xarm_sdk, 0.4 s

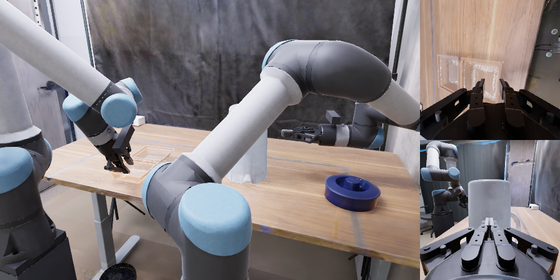R 608 -306 172, -18 98 0, 98 18 0, 1. L 342 184 85, 54 -5 -84, -84 -10 -53, 28. Camera -367 -376 486, 88 33 -34, 35 -94 0
right.set_servo_cartesian([607.9, -306.4, 171.9, -128.6, -89.8, 49.1])
right.set_gripper_position(11)
left.set_servo_cartesian([342.2, 184.0, 84.5, -147.8, -5.7, -86.7])
left.set_gripper_position(277)

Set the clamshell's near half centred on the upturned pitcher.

right.set_servo_cartesian([607.9, -306.3, 171.7, -133.3, -89.8, 53.8])
right.set_gripper_position(1)
left.set_servo_cartesian([330.3, 213.7, 87.9, -146.0, 0.1, -88.0])
left.set_gripper_position(276)
